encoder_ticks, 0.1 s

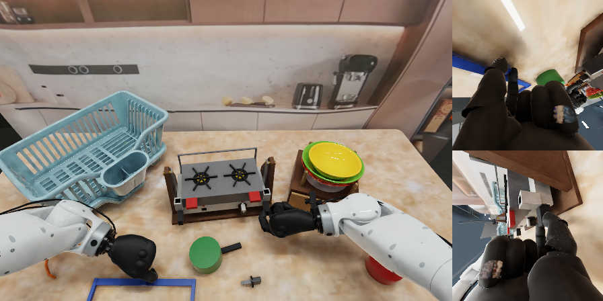R joints -58 -50 33 -60 -139 19 -65, 466 -118 57, 64 35 -69, 32 -93 -18, 14, tips 1 -140 181, -4 -159 181, -10 -140 106, 3 -137 95, 18 -130 87. L joints 39 -35 4 -73 108 -25 64, 306 205 11, -25 0 -97, 1 -100 0, 12, tips 1 142 177, 1 165 174, -15 141 92, 4 140 85, 17 139 82. Camera 92 -13 692, 70 2 -71, 2 -100 -1
1393,1476,2419,1366,472,2263,1303,14,1,-140,181,-4,-159,181,-10,-140,106,3,-137,95,18,-130,87,2497,1648,2091,1213,3275,1767,2774,12,1,142,177,1,165,174,-15,141,92,4,140,85,17,139,82

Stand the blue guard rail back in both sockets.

1393,1476,2419,1366,472,2263,1303,0,1,-140,181,-4,-159,181,-10,-140,106,3,-137,95,18,-130,87,2497,1648,2091,1213,3275,1767,2774,0,1,142,177,1,165,174,-15,141,92,4,140,85,17,139,81
